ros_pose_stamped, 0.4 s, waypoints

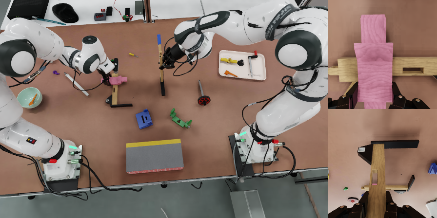R 411 -48 184, -1 66 -75, -100 -2 0, 31. L 439 289 29, -1 0 -100, -100 2 1, 55. Camera -264 -18 1050, 42 -2 -91, -8 -100 -1
right_pose: {position: {x: 0.4113, y: -0.0482, z: 0.1838}, orientation: {x: -0.667, y: 0.656, z: 0.252, w: 0.247}}
right_gripper: {position: 0.0314}
left_pose: {position: {x: 0.4391, y: 0.2886, z: 0.0287}, orientation: {x: 0.699, y: -0.715, z: -0.004, w: 0.003}}
left_gripper: {position: 0.0549}

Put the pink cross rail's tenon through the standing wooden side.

right_pose: {position: {x: 0.4112, y: -0.0484, z: 0.1837}, orientation: {x: -0.667, y: 0.656, z: 0.252, w: 0.247}}
right_gripper: {position: 0.0000}
left_pose: {position: {x: 0.4391, y: 0.2887, z: 0.0466}, orientation: {x: 0.699, y: -0.715, z: -0.004, w: 0.003}}
left_gripper: {position: 0.0145}
